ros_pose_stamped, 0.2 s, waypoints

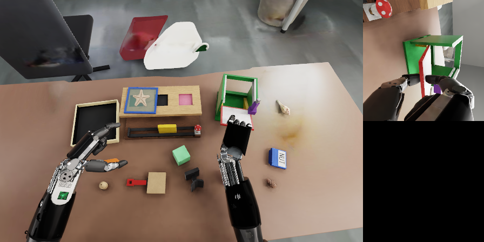R 400 -226 97, 79 -29 -54, 49 -22 84, 5, tips 15 36 144, 1 62 141, -6 34 79, -21 38 75, -39 42 75. L 347 131 157, 27 -91 -32, 84 6 54, 97, tips -46 -18 139, -36 102 134, -20 31 71, -5 35 68, 12 40 69. Camera 134 -23 667, 46 -6 -89, -12 -99 0
right_pose: {position: {x: 0.3997, y: -0.2262, z: 0.0968}, orientation: {x: 0.728, y: 0.487, z: 0.283, w: 0.390}}
right_gripper: {position: 0.0054}
right_thumb: {thumb_x: 0.0150, thumb_y: 0.0359, thumb_z: 0.1443}
right_index: {index_x: 0.0009, index_y: 0.0620, index_z: 0.1412}
right_middle: {middle_x: -0.0062, middle_y: 0.0338, middle_z: 0.0786}
right_ring: {ring_x: -0.0214, ring_y: 0.0381, ring_z: 0.0749}
right_little: {little_x: -0.0387, little_y: 0.0422, little_z: 0.0751}
left_pose: {position: {x: 0.3467, y: 0.1308, z: 0.1568}, orientation: {x: 0.658, y: 0.479, z: -0.193, w: 0.548}}
left_gripper: {position: 0.0970}
left_thumb: {thumb_x: -0.0457, thumb_y: -0.0184, thumb_z: 0.1391}
left_index: {index_x: -0.0364, index_y: 0.1017, index_z: 0.1338}
left_middle: {middle_x: -0.0202, middle_y: 0.0311, middle_z: 0.0713}
left_ring: {ring_x: -0.0048, ring_y: 0.0349, ring_z: 0.0680}
left_little: {little_x: 0.0122, little_y: 0.0396, little_z: 0.0691}

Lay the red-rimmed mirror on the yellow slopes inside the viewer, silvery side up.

right_pose: {position: {x: 0.3998, y: -0.2261, z: 0.0967}, orientation: {x: 0.728, y: 0.488, z: 0.282, w: 0.390}}
right_gripper: {position: 0.0000}
right_thumb: {thumb_x: 0.0150, thumb_y: 0.0356, thumb_z: 0.1444}
right_index: {index_x: 0.0009, index_y: 0.0625, index_z: 0.1414}
